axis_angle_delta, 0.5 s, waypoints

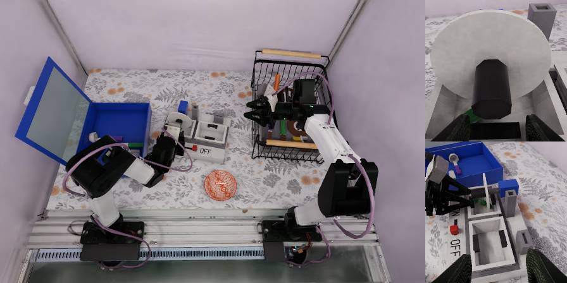R 349 -151 248, 33 85 -42, 93 -37 -1, 37. L 359 106 89, 92 -20 -32, -22 -98 -2, 40. Camera -165 8 937, 50 -4 -87, -2 -100 4

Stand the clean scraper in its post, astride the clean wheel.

right position: 0.0 0.0 0.0; rotation: -0.11 0.88 -0.46 0.1; gripper: 3.8
left position: -4.0 -0.5 2.2; rotation: 0.61 0.65 -0.46 15.1; gripper: 4.1
